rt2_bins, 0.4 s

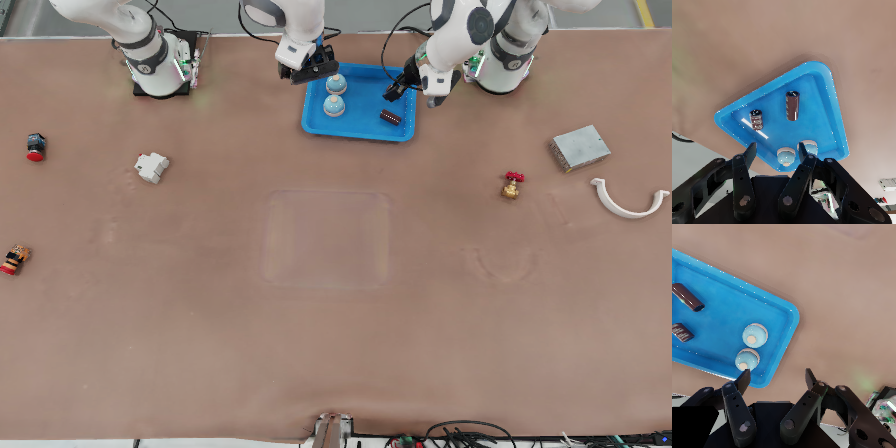R 105 -62 138, -18 -6 -98, 31 -95 0, 83. L 122 178 109, -27 -39 -88, 83 -56 -1, 66. Camera 864 33 1039, -34 -1 -94, 0 100 -2

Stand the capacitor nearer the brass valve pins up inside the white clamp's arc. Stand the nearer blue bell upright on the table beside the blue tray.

0 93 164 104 126 132 135 0 107 127 117 123 130 134 54
